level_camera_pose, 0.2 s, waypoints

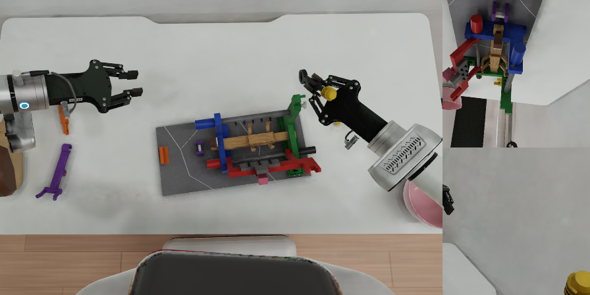R 156 568 240, -67 19 72, 62 -40 68, 15. L -169 563 241, 87 43 26, -29 2 96, 28. Camera 861, -2 98 22, 100 2 0
R539642310433519572562460568015 L458641310587543526471502596028

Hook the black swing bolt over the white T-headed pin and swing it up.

R544650308435517574563457565000 L458641310587543526471502596027
